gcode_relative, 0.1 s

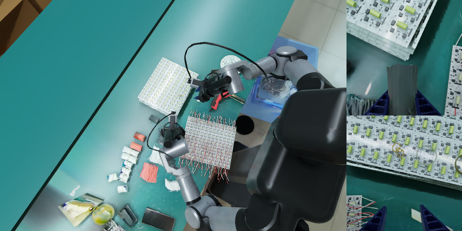R 403 -191 133, 48 14 -86, 28 -96 0, 40. L 431 10 64, 29 -54 -79, -88 -47 0, 29. Camera 314 228 1143, 13 -24 -96, -87 -49 0

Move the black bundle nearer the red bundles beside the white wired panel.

T1 G91 G1 X0.0 Y0.0 Z0.0 A0.0 B0.0 C0.0 S40.4
T2 G91 G1 X-4.4 Y-3.9 Z-3.4 A0.0 B0.0 C-0.2 S0.0
